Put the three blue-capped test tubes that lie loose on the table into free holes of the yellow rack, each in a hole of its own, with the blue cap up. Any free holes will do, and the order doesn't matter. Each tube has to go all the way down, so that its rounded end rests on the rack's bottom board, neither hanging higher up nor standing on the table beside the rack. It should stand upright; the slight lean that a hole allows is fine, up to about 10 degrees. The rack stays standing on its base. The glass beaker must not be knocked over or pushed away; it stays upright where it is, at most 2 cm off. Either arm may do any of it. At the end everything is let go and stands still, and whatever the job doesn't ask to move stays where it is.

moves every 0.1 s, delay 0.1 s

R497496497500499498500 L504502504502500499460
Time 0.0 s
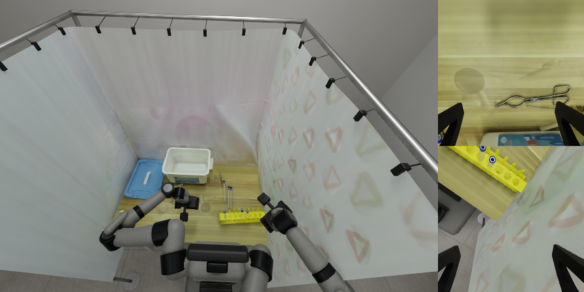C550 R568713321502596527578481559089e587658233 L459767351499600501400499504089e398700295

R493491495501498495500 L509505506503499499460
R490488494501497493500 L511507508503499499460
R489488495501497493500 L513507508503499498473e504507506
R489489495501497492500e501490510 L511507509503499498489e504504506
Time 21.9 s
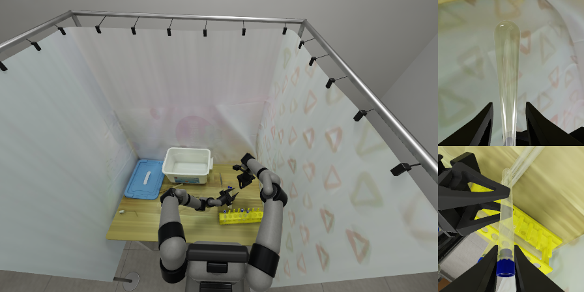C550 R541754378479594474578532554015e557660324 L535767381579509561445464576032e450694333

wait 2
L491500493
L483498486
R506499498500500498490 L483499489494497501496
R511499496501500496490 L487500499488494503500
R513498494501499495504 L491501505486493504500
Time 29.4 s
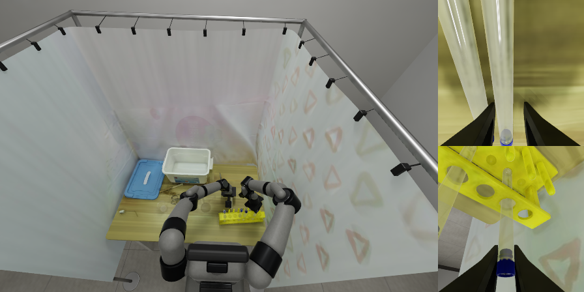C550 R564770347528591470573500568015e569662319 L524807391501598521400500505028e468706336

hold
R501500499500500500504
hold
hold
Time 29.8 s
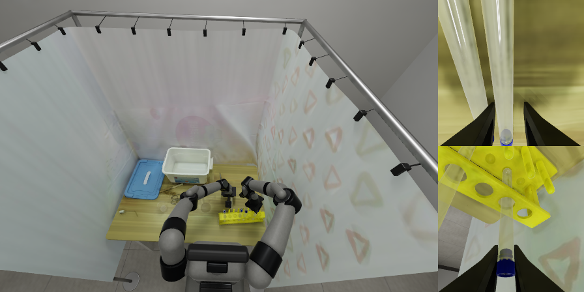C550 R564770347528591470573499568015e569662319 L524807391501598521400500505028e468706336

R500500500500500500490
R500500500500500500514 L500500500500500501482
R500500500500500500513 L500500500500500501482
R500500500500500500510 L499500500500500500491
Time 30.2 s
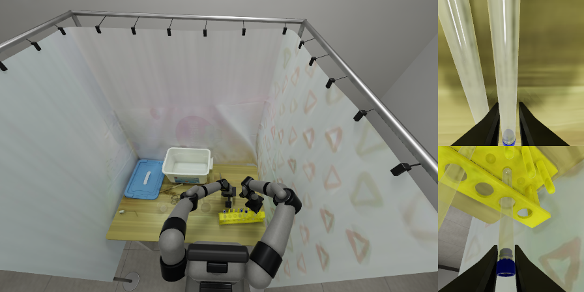C550 R564770346528591470573500568021e569662319 L524807391501598521400500505016e468706336

hold
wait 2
R500488500 L499488500500500500505
R500476500 L500476500
R498478505499500500507 L499474503502503499500
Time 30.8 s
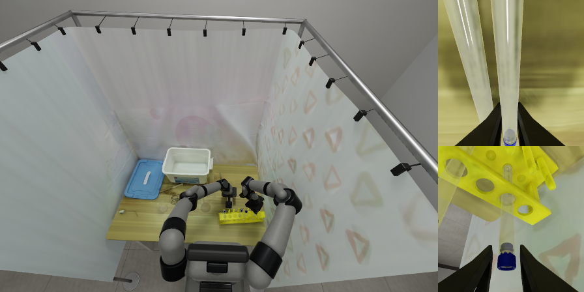C550 R565767346529591470573499568026e569661318 L525805390502598519400501506014e467705336

R494487510499501500507 L497479505505507498500
R492495510498501500505 L496486503506510496500
R491498510 L498486503506511495500
R490499510499499502500e486498505 L500484506509512494500
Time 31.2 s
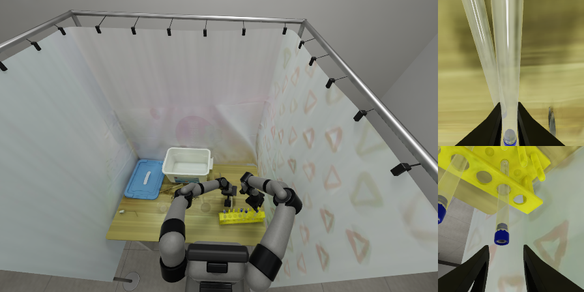C550 R564762349529590468574500567033e568658318 L526797390509597524401506516014e461700337

R490499510e486497504 L503484505511514493500
R491497512500499502500 L503488503511514492500
R490496513500500503500 L502488503511513492500
R490496512501500504500 L502489502512513492500
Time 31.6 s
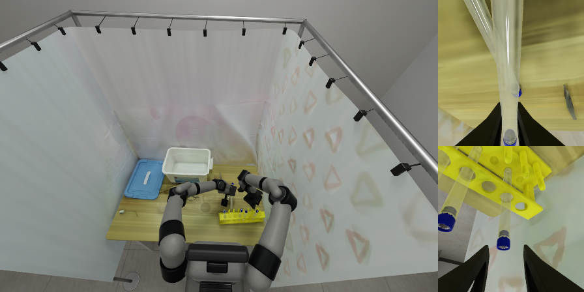C550 R561761352527590466574503567033e564658320 L528792391526591533408513536014e455696336

R490497512501500504500 L503490500513513492500
R491496511501500504500e491495500 L504490498513513492500
R491495513501500505500e490494500 L504490497512512493500
R491494512501499505500 L504489497513512493500e484503495
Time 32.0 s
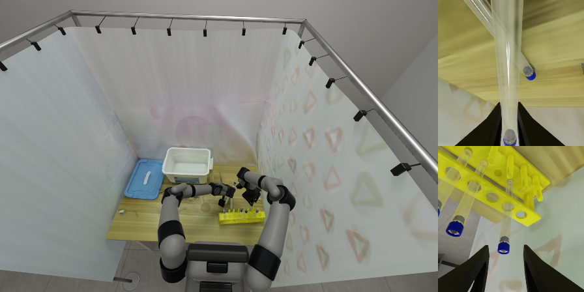C550 R558760356521592467574507567033e562658320 L530789391543580542418516554014e450695335

R493494513502499505500 L505489496513513492500e484504495
R493494512502500505500 L504492492512512491500
R493493513502500505500 L505492491512512491500
R493493513502500506500 L506492489512512492500
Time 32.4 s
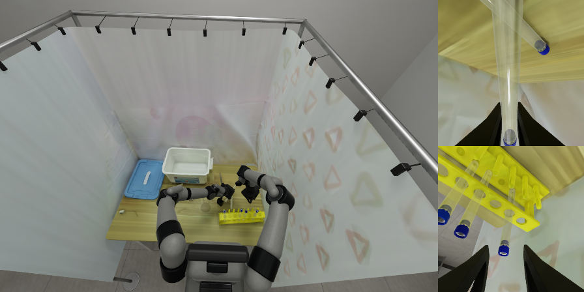C550 R556758359516593468573510567033e561656320 L532783390559566547430512571014e445696334

R493493513502500506500 L506492489512511492500
R495493513502500506500 L507491489512511492500
R495492514502500505500 L507493488511511493500
R495493514502500505500 L507493489510511494500
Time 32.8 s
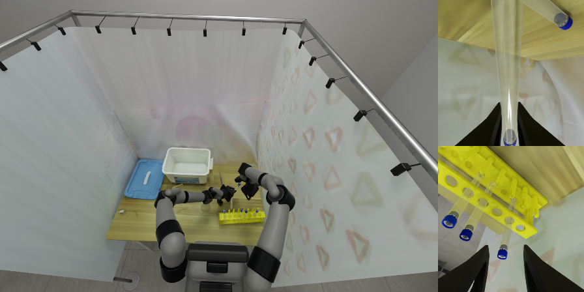C550 R554756364509595470572515568033e561656319 L535779386573550546444506582014e443698332

R494493514502500505500 L506493490510510494500
R493494513501499506500 L506492490510509493500
R494494514501499505500 L507493489510509493500
R493494514501500505500 L507494489509509494500
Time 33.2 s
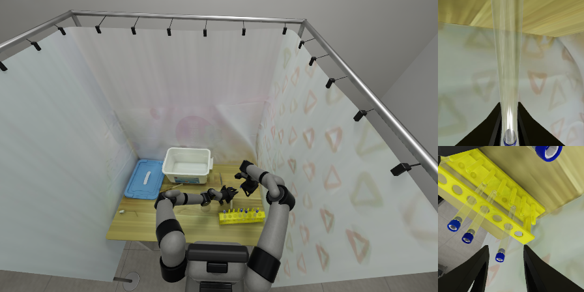C550 R552754368503596471571518568033e561655319 L538775383583535543455498589014e442701332

R493495513501500505500 L507494489509509495500
R491496511501499505500 L510493488508508495500e514499504
R493497509501499504500 L508495490506507495500e516496505
R494498508501499504500 L507494494505505496500
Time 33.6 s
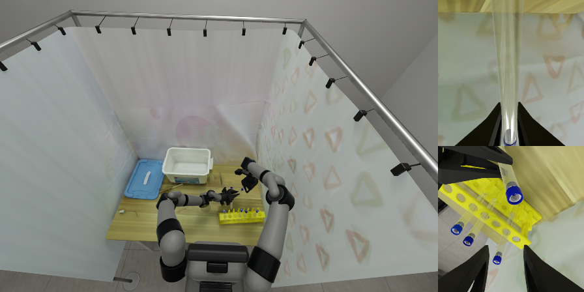C550 R551752373498596473571521568033e561655319 L540774378590525536466490593014e444703332

R495499505 L505490502504502497500
R496499504 L504494499502502498500
R496499504500500502500 L503495498503503498500e512493503
R495499505 L504494497503503498500e514493504
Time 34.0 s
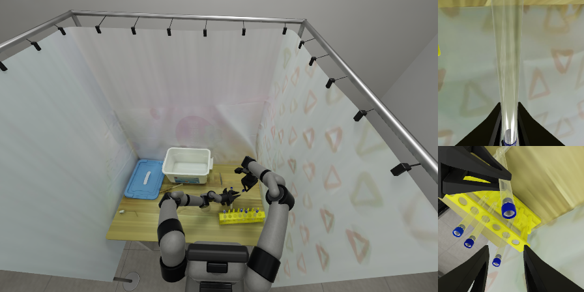C550 R550751374495596474570522568033e560655319 L541772377592520533468488594014e447703333

R494499505500499503500 L505494497503503498500
R494499505500499503500 L505492500504502497500
R495499504 L503495499503502498500
R496500503 L501497499
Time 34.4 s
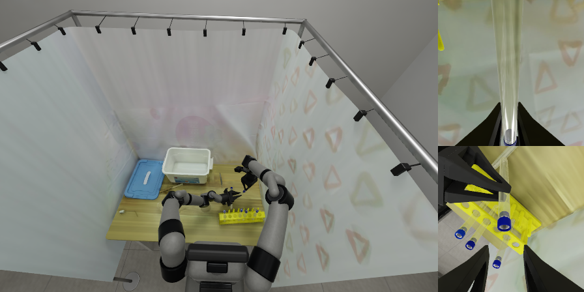C550 R550750376493596474569523568033e560656320 L543771376594516530472485595014e451702333

R496500502 Le505496501
R497500501 Le505496501
R497500501
R497500501 L500497503
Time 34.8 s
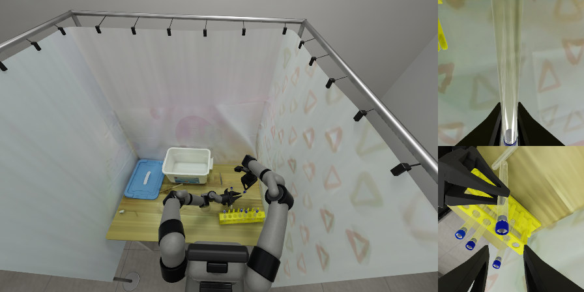C550 R549750376493596474569524568033e560656320 L543771375594516529473485595014e452702334

R498500501
hold
hold
hold
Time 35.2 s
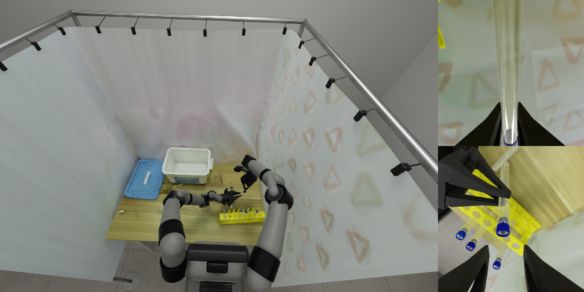C550 R549750376492596474569524568033e560656320 L543770375594515529473484595014e452701334

hold
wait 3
R497513497
R493525495
R493527493
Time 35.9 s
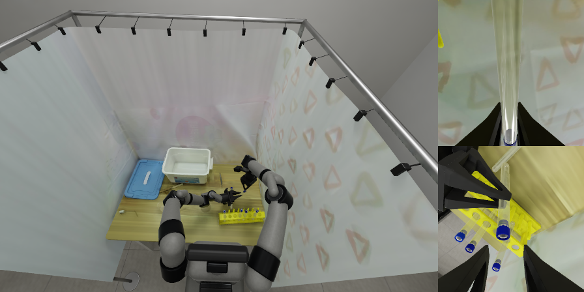C550 R548752377493596475569523568033e560657321 L543770376594515530473484595014e452701334

R493520492
R495511496
R497507498
R497504499
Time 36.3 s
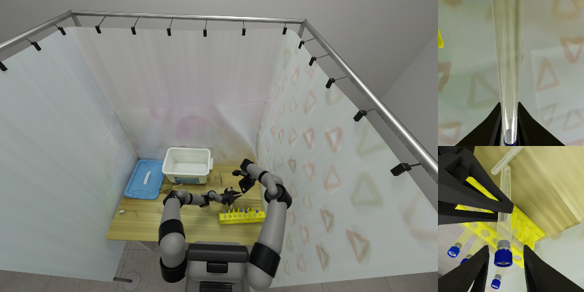C550 R547759375492596474569524568033e561661323 L543770376594515530473484595014e452701334

R498504498
R498502498500500501476
R499501499500500501476
R499500499500500500487
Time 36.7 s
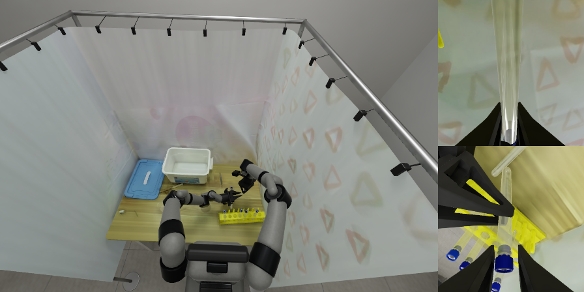C550 R546760375492596474569524569019e561661323 L543770376594515530473484595014e452701334

R500500499500500500495
R501500499500500500495
R500500499500500500494
L501500499500500500519
R499500499500500500504 L500500499500500500519
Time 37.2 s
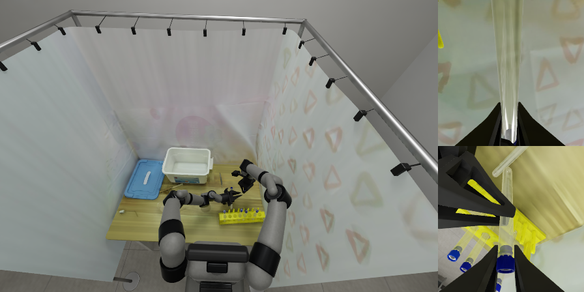C550 R546761374492596474568524569015e561661323 L543770376594515530473484595017e452701334

L500500500500500500512
hold
hold
R501500500500500500490
R501500500500500500504 L490498496
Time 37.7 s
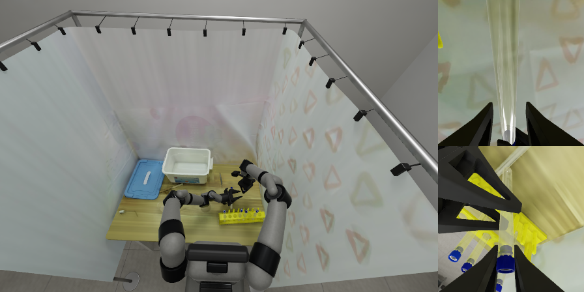C550 R545761374492596474568525569015e561661323 L543770376594515530472484595032e452701334

L480497493
R504497497501494496500 L476499495499498502500
R507494495503488492500 L478502499498496504500
R507490494505485490500 L485502502495494504500
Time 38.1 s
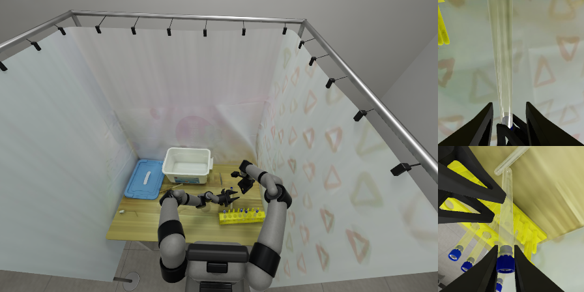C550 R546761373495596473566523572015e561660322 L537769374594516531472485595032e448698333

R506487495505485490500 L486505505493493505500
R505488494505485491500 L487508508491490506500
R507488495505486492500 L486509510489489507500
R505489494505487494500 L489509510488488508500
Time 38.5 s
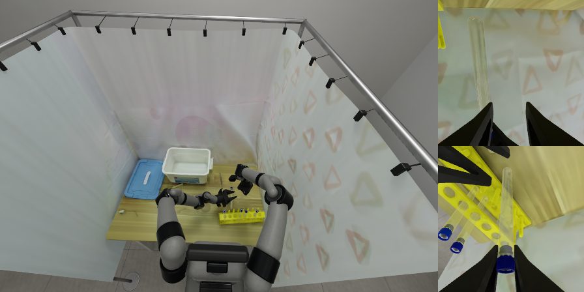C550 R548757369512597479551512585015e559654319 L533771376589525538463493592032e445694333

R509488495505489494500 L492507511488487508500e490490497
R510488495504490495500 L494506511487487508500e491491497
R509488496504490495500 L494505511487486507500
R509489495504491495500 L494506509487486507500
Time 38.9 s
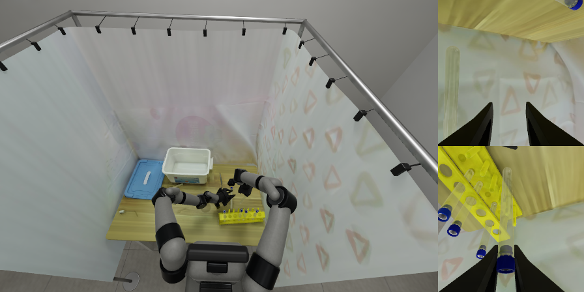C550 R550753366522597487538504592015e559648314 L530774379578543546448503585032e443689332

R509489494504491496500 L497504509488487507500
R509489494504492496500e510491487 L498503509488487507500
R510489495504492496500e511493487 L498504508488487508500
R508490494503493497500 L500504506488487507500
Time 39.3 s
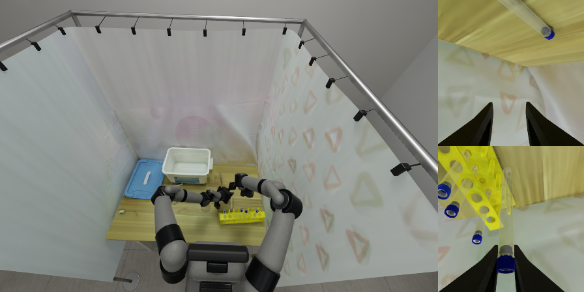C550 R553750363528596494526499597015e561644309 L528777383562560551431510572032e443686332

R507490493503493497500 L502503505488488507500
R508490493503493497500 L501505504487488507500
R508491492502493497500 L501506505488487507500
R507491492502493497500e510495487 L501508506488487508500
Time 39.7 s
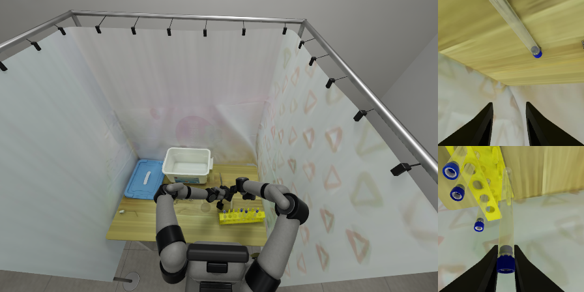C550 R555747359532595499517495598015e563641304 L528779385546574549418514556032e447684333

R506491491502494497500e511496488 L501509505488487508500
R504493489501495498500 L502511505488487507500
R504493490500494497500 L502513504488487507500
R504493490500494497500 L502516502488487507500
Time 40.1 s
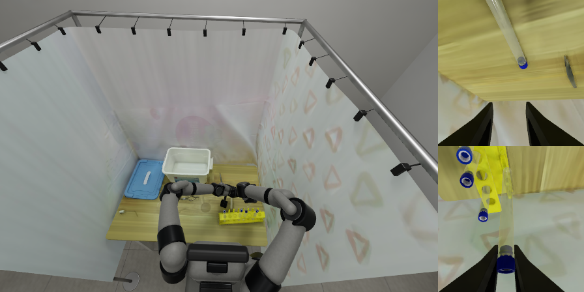C550 R556744356535594504507493599015e566639299 L528782388528585544408510537032e452685335

R503494488499495497500e508497489 L504516501489488506500e514518505
R501495488499494497500e509498490 L505515501491490505500e514519504
R501496488499495498500 L504517501491491504500
R501498492499497498500 L502512498494495503500
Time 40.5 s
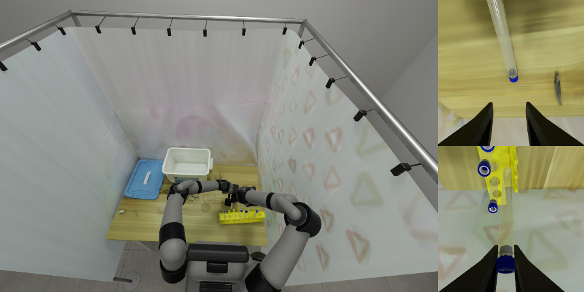C550 R556743351538592506498494600015e567637295 L528787391513592536402505521032e458690337

R502498495498496497500 L504509499496496502500
R501501494496495497500 L503509499495495502500
R500502492495494497500e504502500 L504510500495495502500
R499501496497496498500e507503501 L503507499497497501500
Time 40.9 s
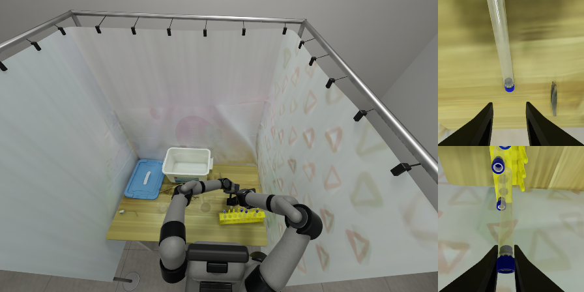C550 R556743348540591505493498600015e567637293 L529790392507594532401502514032e462693337

R499503498 L503506498497498501500
R502503500 L502506498497497501500
R500503501 L502506500497497501500
R500503501 L503507499497497501500
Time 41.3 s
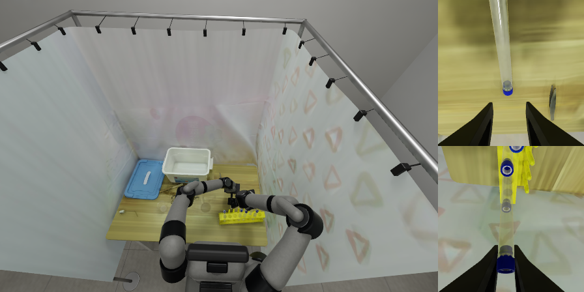C550 R556744347541591503491501600015e568638294 L529792393503595530400500510032e465695337

R500504501e507507506 L503506499497497501500
R500503502e509507505 L503505497497498500500
R501503500 L502504496
R502501498 L501503497
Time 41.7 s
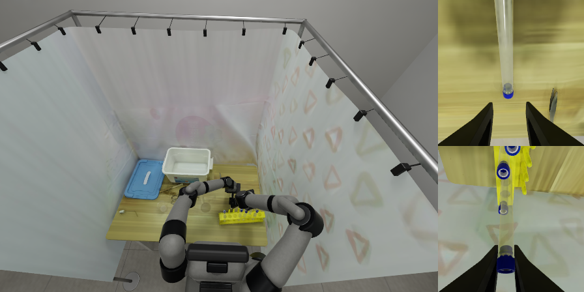C550 R556745347541591504490500599015e570639295 L530793394501596529400499507032e468697337

L501503497
L501502497
L501502497
L500501498
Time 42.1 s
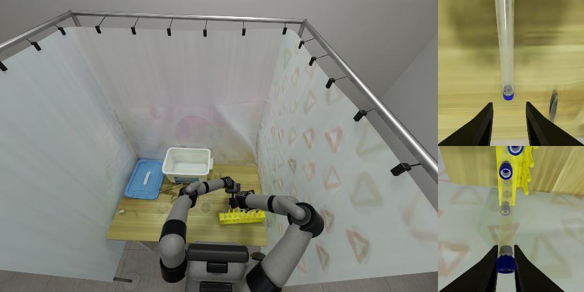C550 R556745347541591504490500600015e571640295 L530794393501596528400499507032e468697337

hold
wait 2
Re487493498
Re474486496
R500499503e468484495
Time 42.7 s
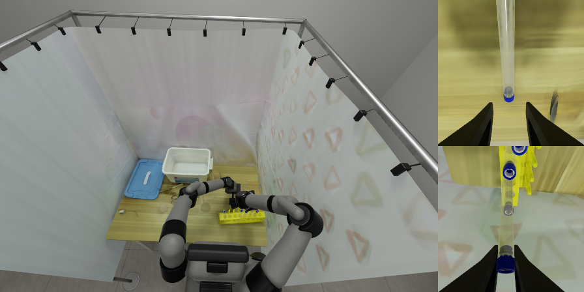C550 R556745346541591502491501600015e569639295 L530794393501596527400500507032e468697337

R499498504
R500499502
hold
hold
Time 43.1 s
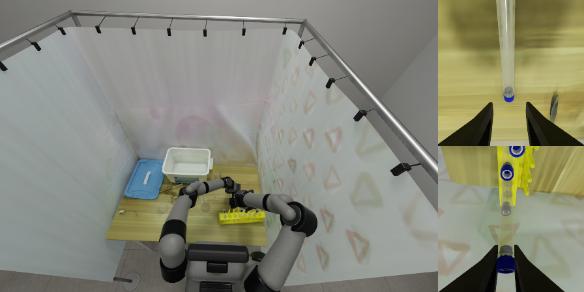C550 R556745347541591503490501599015e563636295 L530794393501596527400500507032e468697337

hold
hold
hold
hold
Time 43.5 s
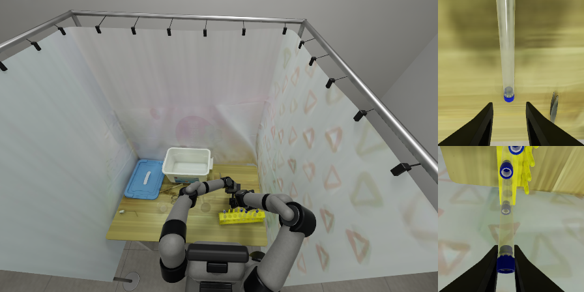C550 R556745347541591503490501600015e562635294 L530794393501596527400500507032e468697337

hold
hold
R501505500 L501507499
R502511501 L502513499501499500500
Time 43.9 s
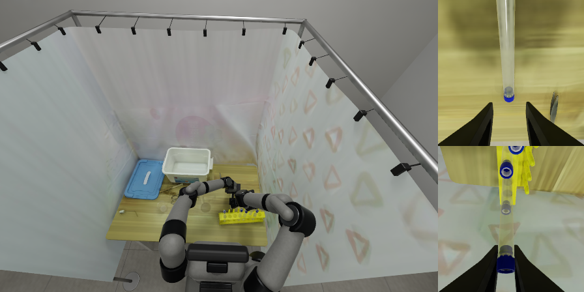C550 R556745347541591504490500600015e562635295 L530794393501596527400500506032e468698337

R502512500 L502516499
R501512497e514511511 L502514500
R500511498e516513511 L501511502
R498513498 L501510502
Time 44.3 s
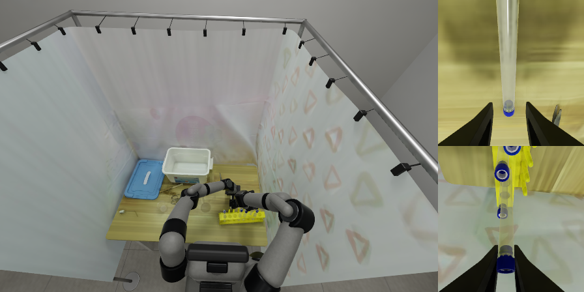C550 R557749348541591505490499599015e563638298 L530799392501596526400499505032e470701337

R500515495 L502509501
R499520494 L502509500
R499526492497500502500 L501508501
R497533489495499502490e513524522 L501507501
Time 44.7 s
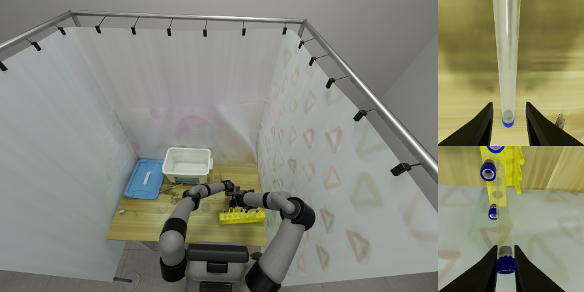C550 R558749351543590508492494600016e566640300 L530803392500596527400499505032e471703336

R495538484493499502490e514527524 L501506501
R500500500500500500490 L500500500500500500500
R500500500500500500490 L500500500
R499501500 L499500502
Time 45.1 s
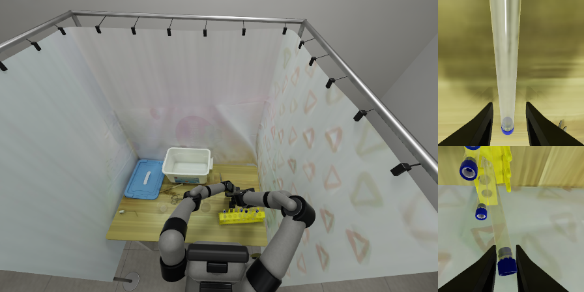C550 R558750354545589511492491599017e568643303 L530805392500596527400499504032e472704336

R499503499500500500495
R499501499500500500495
R499502499499500500495
R499502498499500500504
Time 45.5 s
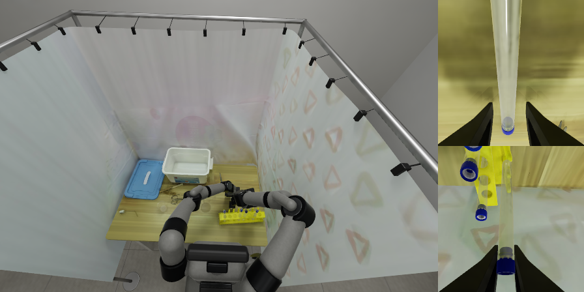C550 R558750354544589512492491599015e568643303 L530805392500596527400499504032e472704336

R499501498
hold
hold
R500495500 L501501502
R499489500499501500500 L502503503501501500500
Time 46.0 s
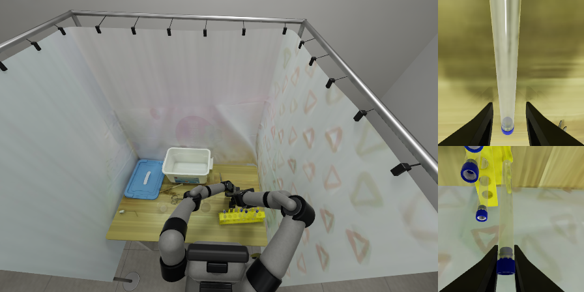C550 R558750354544589511492491599015e568643303 L529805392500596527400499504032e472704336

R499485498498502499500 L504504501
R498483497498502498500 L505505497
R497486494498503498500 L504503498
R496489491498503498500e501497495 L502502499
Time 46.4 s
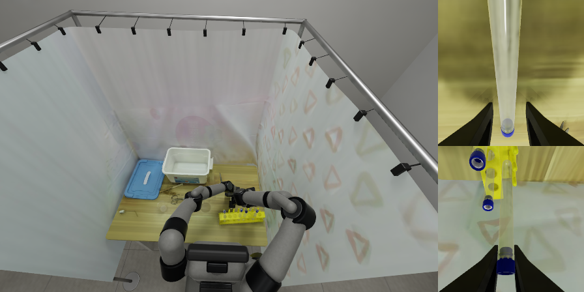C550 R558746352546588507495495600015e567641301 L530806393500596528400498505032e474705336

R497494488497503498500e503500498 L502501499
R498497488497503499500 L502501498
R501502489498502499500 L502501499
R500503491499501500500 L501500499
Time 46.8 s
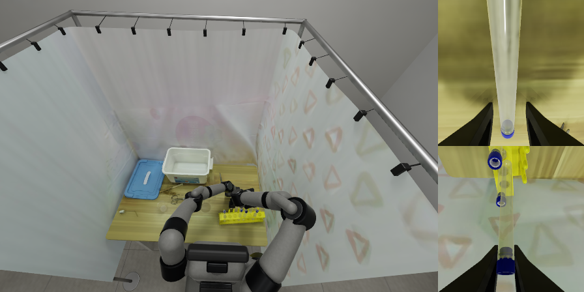C550 R557744348549587502498499600015e566640300 L530806393500596528400499505032e474705335

R500503494 L502500499
R500504498
R500505499
R500506499
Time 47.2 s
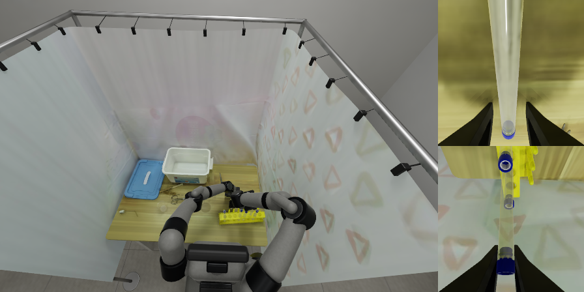C550 R557745346549587500499500600015e567641301 L530806393500596528400499505032e474705335

R499504500
R499503501
R499504501e506507506
R499503501e506507506
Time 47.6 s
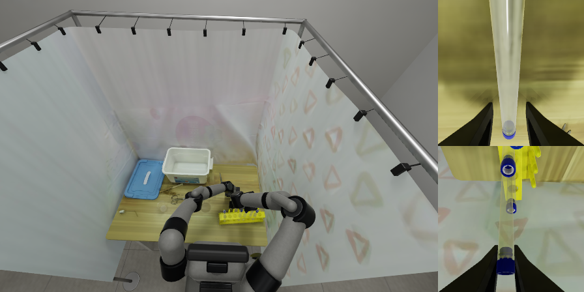C550 R557747346548588500500500600015e568642302 L530806393500596528400499505032e474705335

R500502500
hold
hold
hold
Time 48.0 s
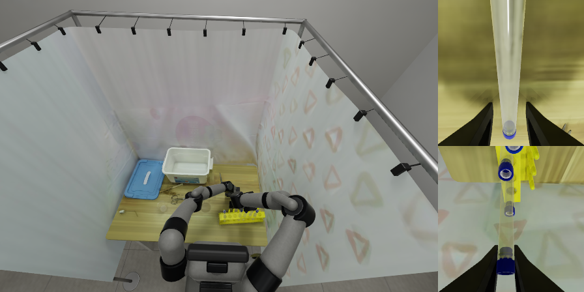C550 R557748346548588500500500600015e569644304 L530806393500596528400499505032e474705335

R500501501500500499500
R500503502501501498500
R499506502
R499507501
R500507501
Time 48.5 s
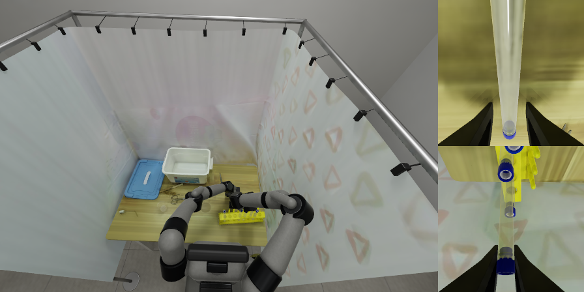C550 R557750346550587500500500600015e569645305 L530806393500596528400499505032e474705335

R499506501
R499506501
R499506501
R499506501
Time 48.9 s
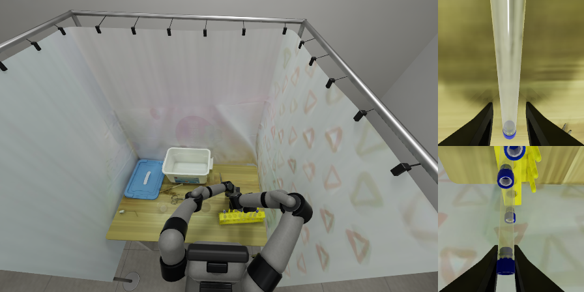C550 R557752346550587500500500600015e569647307 L530806393500596528400499505032e474705335

R499506501
R499504501
R499505501
R499505501
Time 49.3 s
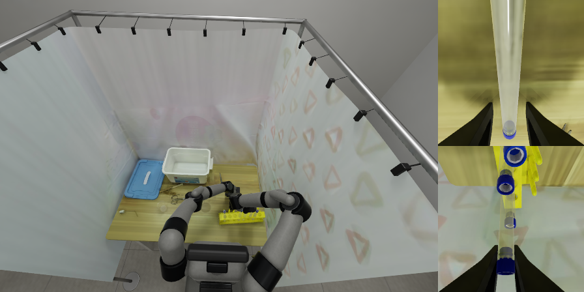C550 R557754346550587500500500600015e570649309 L530806393500596528400499505032e474705335

R499507500
R499504501
R499505501
R499505501
